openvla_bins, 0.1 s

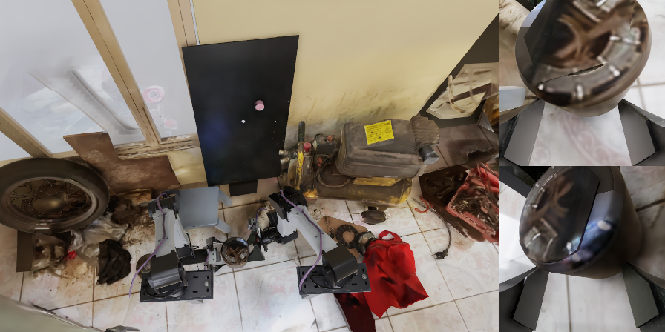R -5 372 1337, -91 37 16, -6 -52 85, 87. L -115 385 1335, 91 0 41, 12 95 -28, 87. Camera 1413, 1 -46 -89

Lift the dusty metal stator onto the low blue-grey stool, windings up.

128 128 128 128 128 128 255 128 128 128 128 128 128 255
